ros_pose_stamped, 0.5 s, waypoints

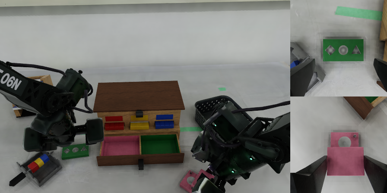R 205 -133 49, 27 32 -91, 77 -63 0, 52. L 323 208 60, 36 4 -93, 12 -99 0, 81. Camera -105 30 561, 78 -4 -62, -5 -100 0
right_pose: {position: {x: 0.2053, y: -0.1328, z: 0.0495}, orientation: {x: -0.883, y: -0.418, z: -0.195, w: 0.091}}
right_gripper: {position: 0.0516}
left_pose: {position: {x: 0.3228, y: 0.2078, z: 0.0596}, orientation: {x: -0.982, y: -0.057, z: -0.182, w: 0.010}}
left_gripper: {position: 0.0807}

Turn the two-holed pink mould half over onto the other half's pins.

right_pose: {position: {x: 0.2145, y: -0.1235, z: 0.0465}, orientation: {x: -0.884, y: -0.414, z: -0.200, w: 0.088}}
right_gripper: {position: 0.0407}
left_gripper: {position: 0.0821}
